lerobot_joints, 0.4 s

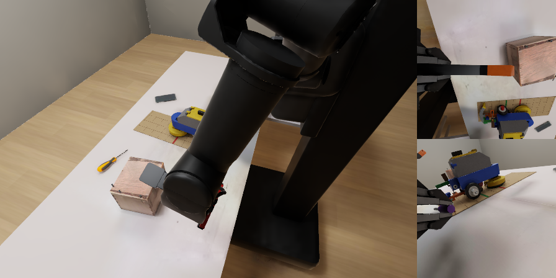R joints 33 -74 41 -114 -130 -1 22, 166 -218 91, 51 68 -53, -50 -26 -83, 15. L joints 0 137 -62 -121 103 8 -36, 176 471 287, 11 -42 -90, -16 -90 40, 18. Camera 57 743 851, 21 -65 -73, -95 -31 0
{"right_j1.pos": 32.6, "right_j2.pos": -74.3, "right_j3.pos": 40.5, "right_j4.pos": -113.6, "right_j5.pos": -130.0, "right_j6.pos": -1.1, "right_j7.pos": 22.0, "right_grip.pos": 14, "left_j1.pos": 0.4, "left_j2.pos": 137.2, "left_j3.pos": -62.0, "left_j4.pos": -121.2, "left_j5.pos": 102.8, "left_j6.pos": 7.9, "left_j7.pos": -36.4, "left_grip.pos": 17}

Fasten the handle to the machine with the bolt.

{"right_j1.pos": 30.9, "right_j2.pos": -58.5, "right_j3.pos": 43.7, "right_j4.pos": -108.6, "right_j5.pos": -117.0, "right_j6.pos": -7.4, "right_j7.pos": 30.4, "right_grip.pos": 0, "left_j1.pos": 0.4, "left_j2.pos": 133.8, "left_j3.pos": -60.5, "left_j4.pos": -123.8, "left_j5.pos": 113.4, "left_j6.pos": 14.0, "left_j7.pos": -40.6, "left_grip.pos": 0}
